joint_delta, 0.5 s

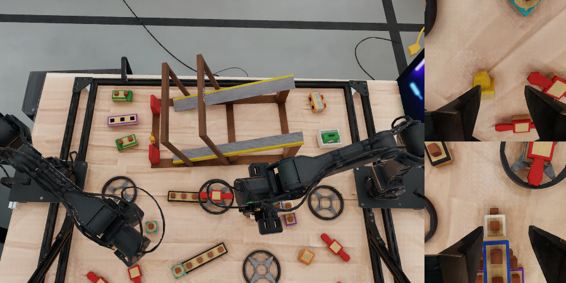R joints 12 102 72 -47 2 3, -70 -96 95, -2 22 -98, 99 13 1, 45. L joints -36 90 51 -49 8 -83, -169 274 60, -11 7 -99, -67 -74 2, 45. Camera -289 24 1029, 40 0 -92, 2 -100 1

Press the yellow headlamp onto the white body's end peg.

R507519537434493494501 L518477464497548491501
